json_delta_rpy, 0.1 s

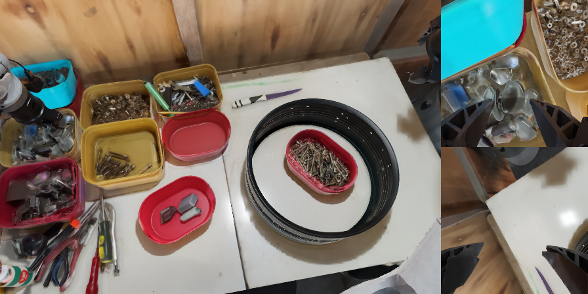R 494 -579 249, 40 -14 -91, -78 47 -42, 79. L 555 339 89, 10 -4 -99, -36 -93 0, 45. Camera 105 -49 775, 41 -7 -91, -17 -99 0

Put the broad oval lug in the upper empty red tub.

{"right": {"grip": 0.99}, "left": {"position": {"x": -0.5, "y": 0.4, "z": -1.1}, "grip": 0.58}}
